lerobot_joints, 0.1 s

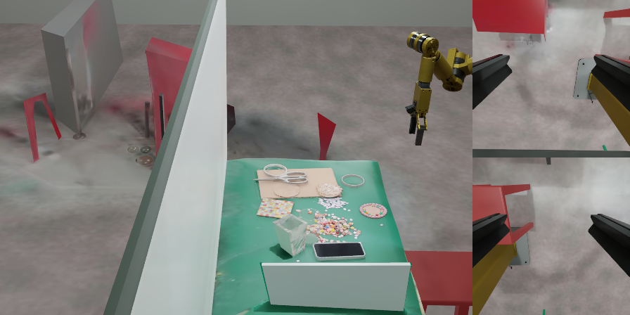R joints -48 40 87 -99 57 134 28, 435 -467 126, 2 1 -100, -1 -100 -1, 91. L joints 34 50 -64 -114 -77 136 -70, 346 483 128, -1 -1 -100, 3 -100 1, 91. Camera 1068 1618 1117, 3 -89 -46, -100 -3 0
{"right_j1.pos": -48.4, "right_j2.pos": 39.9, "right_j3.pos": 87.1, "right_j4.pos": -99.5, "right_j5.pos": 56.9, "right_j6.pos": 134.3, "right_j7.pos": 27.5, "right_grip.pos": 100, "left_j1.pos": 34.5, "left_j2.pos": 50.1, "left_j3.pos": -64.0, "left_j4.pos": -113.5, "left_j5.pos": -77.0, "left_j6.pos": 135.8, "left_j7.pos": -70.3, "left_grip.pos": 100}

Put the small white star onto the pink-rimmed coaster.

{"right_j1.pos": -48.4, "right_j2.pos": 39.9, "right_j3.pos": 87.1, "right_j4.pos": -99.5, "right_j5.pos": 56.9, "right_j6.pos": 134.3, "right_j7.pos": 27.5, "right_grip.pos": 100, "left_j1.pos": 34.6, "left_j2.pos": 50.2, "left_j3.pos": -63.6, "left_j4.pos": -113.4, "left_j5.pos": -76.6, "left_j6.pos": 135.5, "left_j7.pos": -70.2, "left_grip.pos": 100}
